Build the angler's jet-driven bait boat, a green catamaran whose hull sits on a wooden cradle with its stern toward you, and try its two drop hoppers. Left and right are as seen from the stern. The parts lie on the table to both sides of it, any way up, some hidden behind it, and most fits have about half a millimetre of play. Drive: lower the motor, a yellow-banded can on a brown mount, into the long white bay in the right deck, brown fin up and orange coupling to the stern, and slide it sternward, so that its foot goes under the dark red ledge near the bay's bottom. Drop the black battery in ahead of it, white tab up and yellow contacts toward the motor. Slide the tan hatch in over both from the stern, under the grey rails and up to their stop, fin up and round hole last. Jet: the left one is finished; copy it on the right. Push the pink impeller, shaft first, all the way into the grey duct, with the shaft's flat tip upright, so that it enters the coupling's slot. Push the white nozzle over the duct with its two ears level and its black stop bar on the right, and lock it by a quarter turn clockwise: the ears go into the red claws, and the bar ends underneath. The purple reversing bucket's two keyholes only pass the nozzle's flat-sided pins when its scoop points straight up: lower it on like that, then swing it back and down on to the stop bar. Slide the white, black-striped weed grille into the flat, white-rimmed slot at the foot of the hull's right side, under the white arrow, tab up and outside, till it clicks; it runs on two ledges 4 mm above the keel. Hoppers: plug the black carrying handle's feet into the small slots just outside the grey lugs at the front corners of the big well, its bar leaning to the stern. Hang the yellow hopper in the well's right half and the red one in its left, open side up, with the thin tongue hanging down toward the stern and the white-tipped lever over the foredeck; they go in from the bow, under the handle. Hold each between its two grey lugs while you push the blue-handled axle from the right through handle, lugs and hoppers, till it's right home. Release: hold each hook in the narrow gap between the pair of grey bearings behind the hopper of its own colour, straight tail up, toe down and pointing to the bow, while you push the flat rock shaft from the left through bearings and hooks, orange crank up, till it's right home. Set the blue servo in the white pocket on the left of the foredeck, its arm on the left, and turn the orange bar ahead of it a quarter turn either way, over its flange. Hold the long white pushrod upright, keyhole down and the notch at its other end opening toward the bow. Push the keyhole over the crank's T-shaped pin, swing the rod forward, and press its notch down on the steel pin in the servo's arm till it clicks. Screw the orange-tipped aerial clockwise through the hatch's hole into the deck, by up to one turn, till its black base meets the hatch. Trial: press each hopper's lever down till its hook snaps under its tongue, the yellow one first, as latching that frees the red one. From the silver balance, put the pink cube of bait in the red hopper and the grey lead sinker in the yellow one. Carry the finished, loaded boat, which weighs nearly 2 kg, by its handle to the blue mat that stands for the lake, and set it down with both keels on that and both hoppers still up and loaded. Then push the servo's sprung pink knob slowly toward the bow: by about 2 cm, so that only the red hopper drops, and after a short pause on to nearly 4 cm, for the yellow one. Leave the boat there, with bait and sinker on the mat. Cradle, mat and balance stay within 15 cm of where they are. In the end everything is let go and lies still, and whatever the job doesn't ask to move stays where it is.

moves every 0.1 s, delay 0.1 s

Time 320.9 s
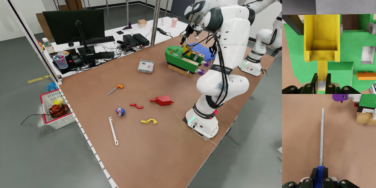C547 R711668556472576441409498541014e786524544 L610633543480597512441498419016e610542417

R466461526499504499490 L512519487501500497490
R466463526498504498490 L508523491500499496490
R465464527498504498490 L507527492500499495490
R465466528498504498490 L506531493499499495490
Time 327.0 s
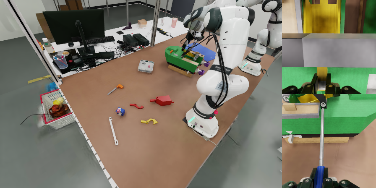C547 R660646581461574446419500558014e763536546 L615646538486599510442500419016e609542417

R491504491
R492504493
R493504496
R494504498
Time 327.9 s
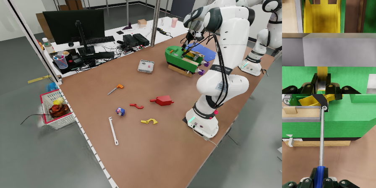C547 R658646578461574445418500558014e763536546 L615646538486599510441500419016e609542417

R498503501
R499502502
R499502502
R499501502
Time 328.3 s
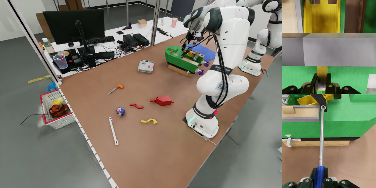C547 R658647578460574446419499558014e762536545 L615646538486599510441500419016e609542417

R500501502
R499501501
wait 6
R503497506
R506496511
R505497508
R503498502
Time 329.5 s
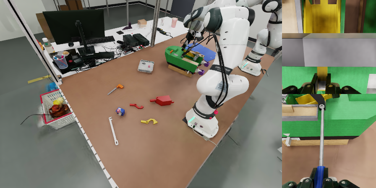C547 R658646579460575447419499559014e762536545 L615646538486599510441500419016e609542417

R500499495
R498500491
R498500491
R497500490
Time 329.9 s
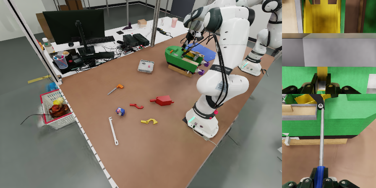C547 R658646580460575447419499559014e762536545 L615646538486599510441500419016e609542417

R496501490
R496501492
R496501492
R495502492
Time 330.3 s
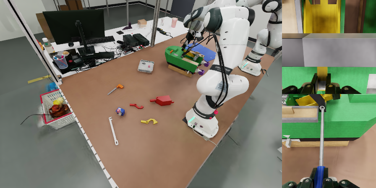C547 R657646578460574446419499558014e762536545 L615646538486599510441500419016e609542417

R496501493
R497501495
R497501496
R498501497
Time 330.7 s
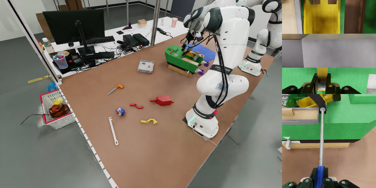C547 R656646576460574446419499558014e762536545 L615646538486599510441500419016e609542417

R498501498
R499501498
hold
hold
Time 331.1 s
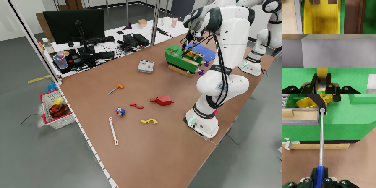C547 R656646575460574446419499558014e762536544 L615646538486599510441500419016e609542417

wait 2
R499501498
R497501496
R496501494
R495501492
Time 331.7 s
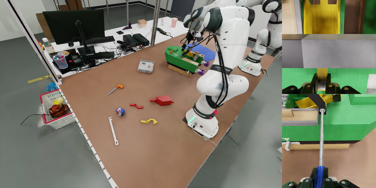C547 R655647575460574446419499558014e762536544 L615646538486599510441500419016e609542417

R494500492
R495500493
R497500495
R498499497
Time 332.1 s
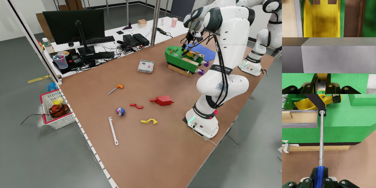C547 R654647573460575447419499559014e761536543 L615646538486599510441500419016e609542417

R499499498
R499499498
R499499498
R499499498
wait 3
R499499497
R498498496
R497498494
R496498493
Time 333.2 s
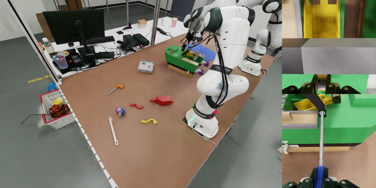C547 R653647573460575447419499559014e761537543 L615646538486599510441500419016e609542417

R497498494
R497498495
R498498496
R499499498
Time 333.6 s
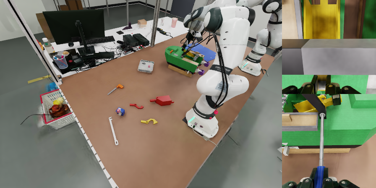C547 R652647571461575446419499558014e761537543 L616646538486599510441500419016e610542417

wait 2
R497499495
R494499491
R491499487
R489499485
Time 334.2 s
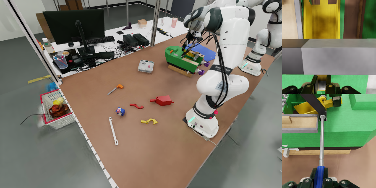C547 R651647570461574446419499558014e761537542 L616646538486599510441500419016e610542417

R489500486
R490501488
R493502492
R494502494
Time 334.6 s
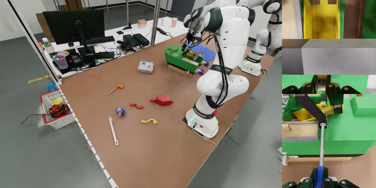C547 R648646565461574446419499558014e760537541 L616646538486599510441500419016e610542417

R495502495
R495502495
R496502496
R496502496
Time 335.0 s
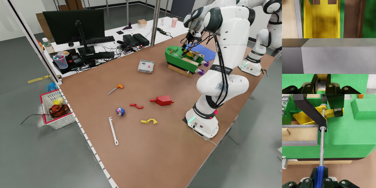C547 R647646563461574445419499558014e760537540 L616646538486599510441500419016e610542417

R495502495
R496502496
R496502496
R496502496
R497502496
R497502496
R498501497
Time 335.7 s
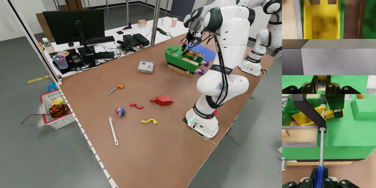C547 R645646562460574446419499558014e759538540 L615646538486599510441500419016e610542417

hold
R502501503
R503500503
R503500503
R503500503
R503500503
R503500503
R503500503
R503501504 L500501501500500500519
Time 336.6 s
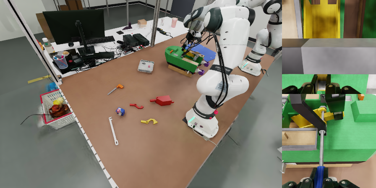C547 R644646560460574446419499558014e759538540 L615646538486599510441500419016e609542417

R504501505 L500501501500500500519
R504501505 L502487499500500500519
R503501505 L506473498500500500512
R503501504 L510462498500501500507
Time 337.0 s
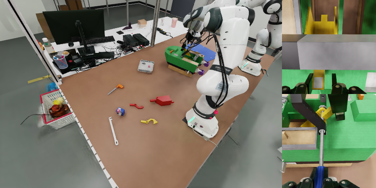C547 R645646561460574446419499559014e759538540 L614645538486598510442500419034e609542416

R502501503 L511455497499500499500
R502501503 L499459495499497497500
R502501503 L486467494498493494500
R502501503 L481477493498492493500
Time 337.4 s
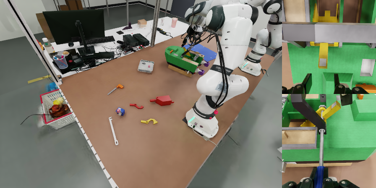C547 R645646561460574446419499559014e759538540 L612633539486598512444502417040e609539414

R502501502 L475488484497492492500
R501500502 L475494475497493493500
R501500501 L475498466497493493500
L486499469497495495500
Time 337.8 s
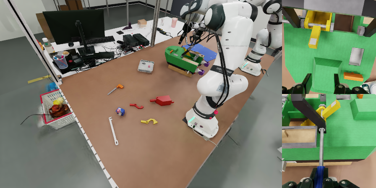C547 R645647562460574446419499559014e759538540 L601629537490599511453505412040e606537411

L488499465498496495500
L488500462499496495500
L484501458500496494500
L489501466500497495500
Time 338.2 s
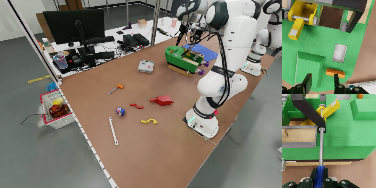C547 R645647562460574446419499559014e759538540 L593629529493599509459505409040e604533405

L488502464500497495500
L488503462500496495500
L485504459501496495500
L491503467501497496500
